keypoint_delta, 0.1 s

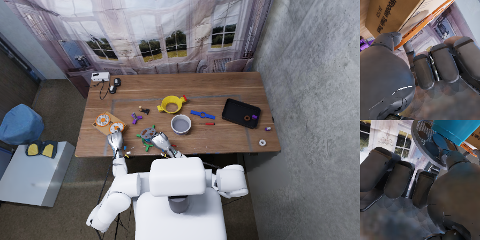R -222 1219 507, -58 49 65, 21 86 -47, 0, tips -41 -161 225, -43 -167 225, -17 -148 130, 6 -146 128, 25 -145 122. L -435 1258 554, -39 70 59, -39 -71 58, 5, tips -71 158 214, -75 174 216, -37 148 124, -17 150 123, 3 155 118. Camera 1335, -1 89 46, 100 1 0

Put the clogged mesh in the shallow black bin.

R502501501501499501501499501t500500500i500500500m500500500r500500500 L499501500504507494500499500t499499500i500500500m500500500r500500500
